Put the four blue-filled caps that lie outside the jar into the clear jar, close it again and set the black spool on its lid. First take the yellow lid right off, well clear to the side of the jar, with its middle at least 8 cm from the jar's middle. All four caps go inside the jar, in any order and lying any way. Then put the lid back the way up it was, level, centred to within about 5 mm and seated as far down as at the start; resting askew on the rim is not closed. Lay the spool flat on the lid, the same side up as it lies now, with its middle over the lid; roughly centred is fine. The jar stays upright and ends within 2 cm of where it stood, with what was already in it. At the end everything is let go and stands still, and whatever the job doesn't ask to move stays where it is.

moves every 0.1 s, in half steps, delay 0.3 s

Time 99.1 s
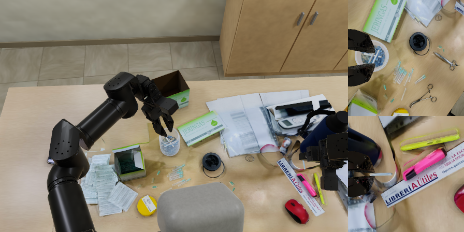C560 R631781358502596527400500505005e637683272 L492757374531591472434499425030e426688320

R445472515 L481512447502498502530
R427466519 L475516435502500502516
R455476516 L484512457500500502506
R455480514 L486516457500500502500
R443478517504500500496 L485524447502498502500
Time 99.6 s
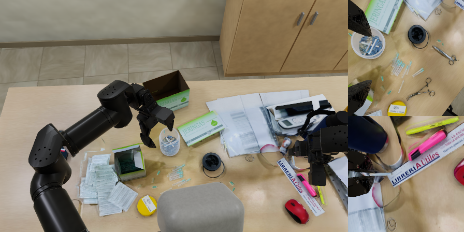C560 R618774360502596527400500505005e636682274 L488757364531592474436500423089e414687314

R425474518e491516516 L479530433502496504500
R453482512e493514512 L486520455
R451486512 L488518461502498504500
R443484513502500500496 L488522457504496506500
R423480516 L485528441502496506500
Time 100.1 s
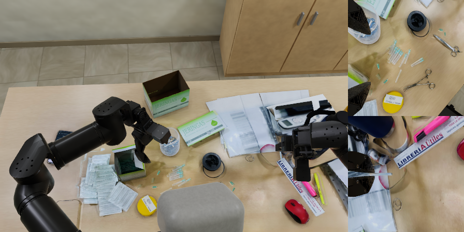C560 R605769362501596528400500505005e635684278 L484762352530593477438500422093e404687307

R452486510 L490518460
R452486510504498500496 L490518464502498504500
R443484515 L488522465504494506500
R421484514 L488526451502494506500e481518475
R453488512 L492518466e489516482
